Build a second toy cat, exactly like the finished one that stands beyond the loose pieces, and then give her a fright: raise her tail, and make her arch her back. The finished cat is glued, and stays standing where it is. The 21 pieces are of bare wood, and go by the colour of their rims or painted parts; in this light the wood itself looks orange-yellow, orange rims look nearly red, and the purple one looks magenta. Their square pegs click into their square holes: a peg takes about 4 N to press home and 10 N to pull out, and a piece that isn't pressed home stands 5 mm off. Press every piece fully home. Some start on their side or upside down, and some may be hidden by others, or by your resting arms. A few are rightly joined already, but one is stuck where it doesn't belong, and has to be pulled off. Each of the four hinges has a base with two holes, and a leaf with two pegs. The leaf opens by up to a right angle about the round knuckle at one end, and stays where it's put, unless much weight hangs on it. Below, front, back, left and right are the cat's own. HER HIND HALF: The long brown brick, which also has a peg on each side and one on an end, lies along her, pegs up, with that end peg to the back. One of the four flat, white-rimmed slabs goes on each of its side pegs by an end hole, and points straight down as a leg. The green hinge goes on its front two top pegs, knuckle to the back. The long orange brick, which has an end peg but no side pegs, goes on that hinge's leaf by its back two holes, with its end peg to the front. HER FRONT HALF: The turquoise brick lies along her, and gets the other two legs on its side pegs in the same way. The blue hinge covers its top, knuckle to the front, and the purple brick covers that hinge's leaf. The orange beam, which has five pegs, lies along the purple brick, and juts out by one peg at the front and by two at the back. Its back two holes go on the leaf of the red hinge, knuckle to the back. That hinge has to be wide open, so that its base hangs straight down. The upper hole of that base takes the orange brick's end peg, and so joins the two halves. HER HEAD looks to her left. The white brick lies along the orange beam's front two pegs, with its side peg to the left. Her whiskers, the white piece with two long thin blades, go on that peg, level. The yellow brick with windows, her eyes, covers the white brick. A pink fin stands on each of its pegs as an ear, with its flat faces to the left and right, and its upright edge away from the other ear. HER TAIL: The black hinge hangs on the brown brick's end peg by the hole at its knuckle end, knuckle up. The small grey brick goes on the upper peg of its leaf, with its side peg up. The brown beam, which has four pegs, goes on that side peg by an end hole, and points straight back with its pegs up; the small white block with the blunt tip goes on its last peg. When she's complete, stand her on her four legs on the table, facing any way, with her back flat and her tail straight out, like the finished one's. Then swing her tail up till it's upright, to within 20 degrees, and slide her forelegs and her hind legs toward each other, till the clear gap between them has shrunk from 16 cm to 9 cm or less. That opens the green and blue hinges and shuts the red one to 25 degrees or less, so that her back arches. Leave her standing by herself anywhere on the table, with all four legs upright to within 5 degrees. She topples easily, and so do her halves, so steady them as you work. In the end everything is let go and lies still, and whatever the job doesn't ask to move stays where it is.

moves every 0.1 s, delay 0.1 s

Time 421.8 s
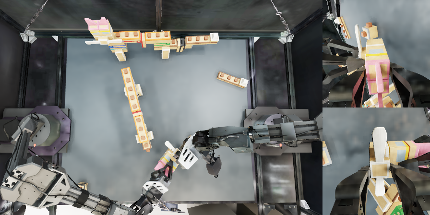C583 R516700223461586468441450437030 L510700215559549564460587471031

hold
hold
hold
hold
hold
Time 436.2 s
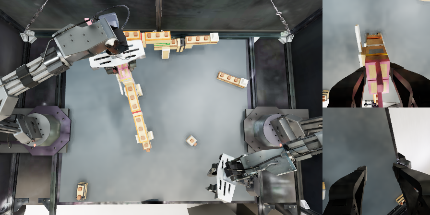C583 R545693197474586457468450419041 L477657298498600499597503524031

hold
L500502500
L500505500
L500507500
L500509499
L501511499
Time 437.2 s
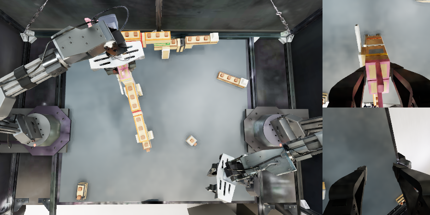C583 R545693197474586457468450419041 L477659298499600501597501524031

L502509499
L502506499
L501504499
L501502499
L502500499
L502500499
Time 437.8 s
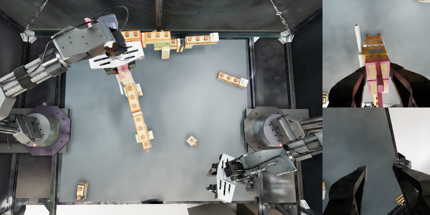C583 R545693197474586457468450419041 L476659298499600500597501524031

hold
hold
hold
hold
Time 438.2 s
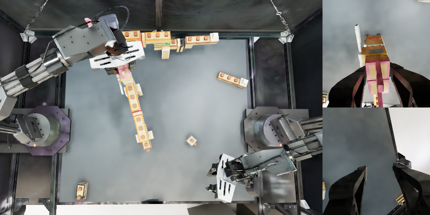C583 R545693197474586457468450419041 L477659299498600500597502524031

hold
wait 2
L500503500
L500505500498500499490
L501507500
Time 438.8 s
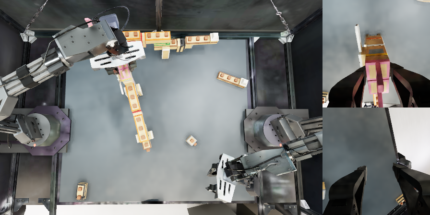C583 R545693197474586457468450419041 L477659299498600500597502524031

L500509500
L501511500
L501513500
L501513499500499501490
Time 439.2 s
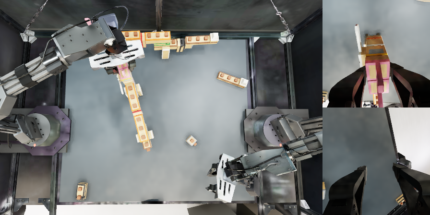C583 R545693197474586457468450419041 L477659299499600499597501525031

L501512500500497501490
L501511500
L501511500
L501512500499502502490
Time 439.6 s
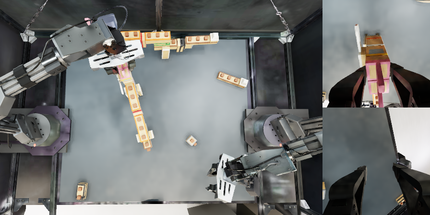C583 R545693197474586457468450419041 L476659299500600499597500526031

L501512500499506502490
L501511500499505501490
L501511500500503501490
L501508500500500502490
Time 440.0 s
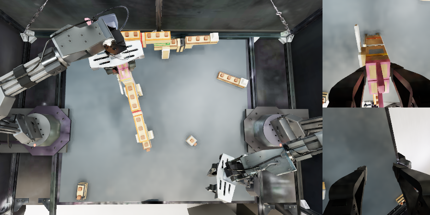C583 R545693197474586457468450419041 L477659299500600499597500523031

L501505500499499502490
L500501500
L500498499
hold
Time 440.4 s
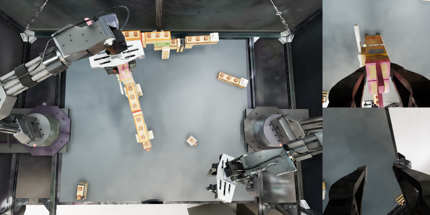C583 R545693197474586457468450419041 L477659299499600498597501524031

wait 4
L500503500
L501506501499499499490
L500508501
L500510501
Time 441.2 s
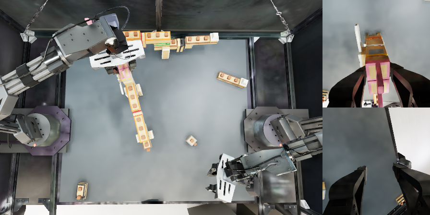C583 R545693197474586457468450419041 L477659299499600498597502524031

L500513501
L501516501
L501515501499498501490
L500515501499496502490
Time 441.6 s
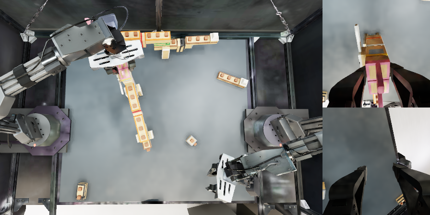C583 R545693197474586457468450419041 L477659299501600498597500524031

L500514501499496502490
L500514501499497502490
L501514501499502502490
L500514501499506502490
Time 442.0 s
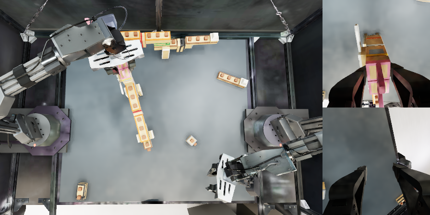C583 R545693197474586457468450419041 L477659299501600498596500526031

L500514501499505502490
L500514501499503502490
L500510501499501502490
L500505501499499502490
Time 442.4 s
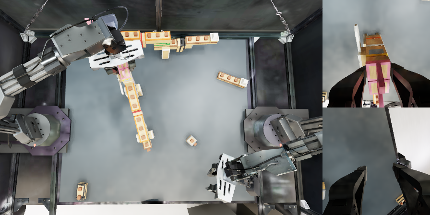C583 R545693197474586457468450419041 L477659299501600498597499524031

L500502501
L499498501
hold
hold
hold
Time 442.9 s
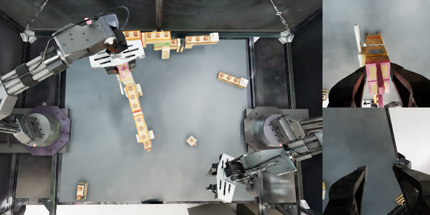C583 R545693197474586457468450419041 L477659299499600497597502524031

hold
L500500501500500500514
L500500501500500500512
L500499501500500499510
L501498502
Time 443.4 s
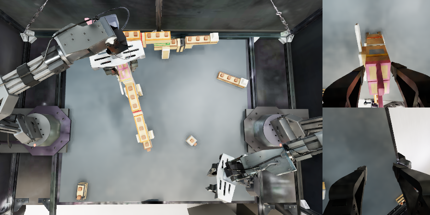C583 R545693197474586457468450419041 L477659298498600496597503524041

L500498502
L500498502
L500488502
L500478502
L501467503
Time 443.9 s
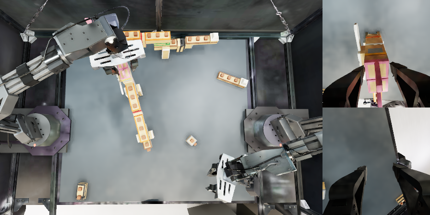C583 R545693197474586457468450419041 L477657298499600496597501524041

L502464503
L505462505501500498500
L508460506502501496500
L514466507503503494500
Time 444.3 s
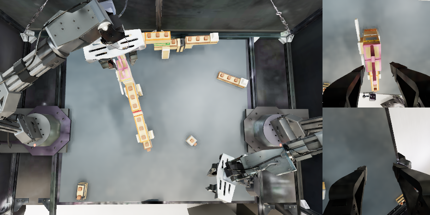C583 R545693197474586457468450419041 L478644299501600497597499524041

L518472507504506492500
L522485503503511492500
L523494499502514493500
L524505494501518494500
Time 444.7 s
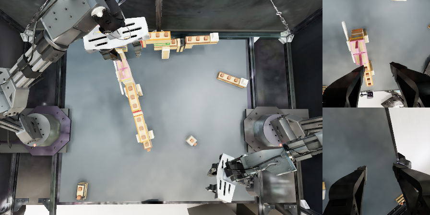C583 R545693197474586457468450419041 L484635301510599501598490516041

L524511490500521495500
L524515488500522496500
L522518487499522497500
L522520485499523496500
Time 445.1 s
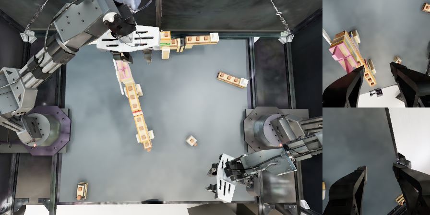C583 R545693197474586457468450419041 L492637298517599498598483491041

L521522485499523496500
L521522484499522496500
L520523483499522496500
L520523482499522496500
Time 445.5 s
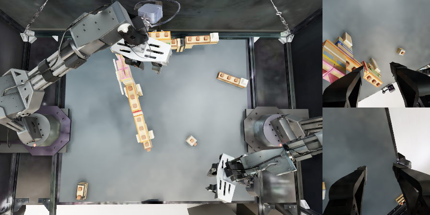C583 R545693197474586457468450419041 L499643293521598493591478465041

L520522481499522495500
L520522481500522495500
L520522480500522494500
L519523479500522494500
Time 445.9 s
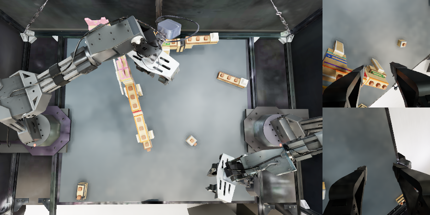C583 R545693197474586457468450419041 L505650287524596487577473442041

L518523479499522494500
L518523478500522493500
L518523478500522492500
L518522477500521492500
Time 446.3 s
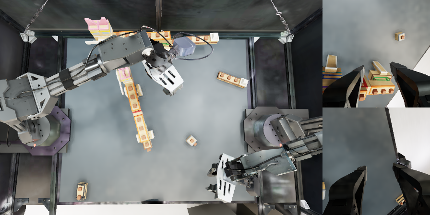C583 R545693197474586457468450419041 L511657280528594481555468423041

L518523476500521492500
L517523476500521491500
L517523475500521491500
L516523476501520490500
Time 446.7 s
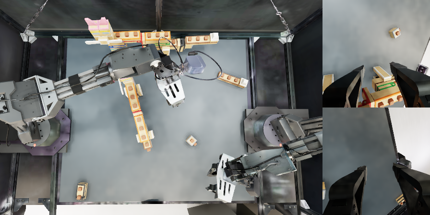C583 R545693197474586457468450419041 L516665273532591475530465411041

L516523474501520490500
L515523474501520490500
L515523474501520490500
L514524474502519489500
